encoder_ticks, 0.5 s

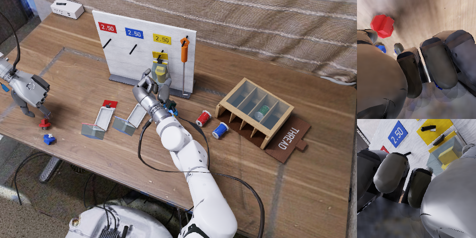R joints -14 -37 -73 -68 -160 -32 1, 699 -36 161, 99 3 12, 3 -100 -3, 58, tips -19 -132 239, -18 -198 239, 4 -138 136, 28 -137 128, 37 -151 114. L joints -24 57 100 -62 90 -65 47, 446 326 67, -5 13 -99, 32 -94 -14, 31, tips -55 148 221, -53 186 222, -24 140 125, -1 144 121, 16 150 113. Camera 84 -330 901, 52 18 -84, 33 -94 0
1886,1631,1219,1276,233,1681,2056,58,-19,-132,239,-18,-198,239,4,-138,136,28,-137,128,37,-151,114,1779,2702,3181,1339,3070,1312,2577,31,-55,148,221,-53,186,222,-24,140,125,-1,144,121,16,150,113

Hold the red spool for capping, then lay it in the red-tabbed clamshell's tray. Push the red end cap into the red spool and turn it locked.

1873,1601,1218,1222,230,1699,2072,62,-19,-132,239,-18,-198,239,4,-138,136,28,-137,128,37,-151,114,1779,2702,3181,1339,3070,1312,2577,30,-56,147,221,-53,186,222,-24,140,125,-1,144,121,16,150,113
